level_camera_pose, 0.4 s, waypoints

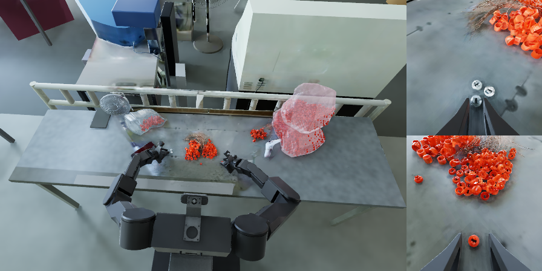R 139 1302 659, -61 61 50, 63 0 78, 31. L -222 1302 728, 63 56 54, 66 0 -76, 16. Camera 1316, 1 84 55, 100 -1 0
R535825415439561550563500578031 L445826432563556554566500424016

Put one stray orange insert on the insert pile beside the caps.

R535826415439562549563500578029 L444825432563556554566500424017
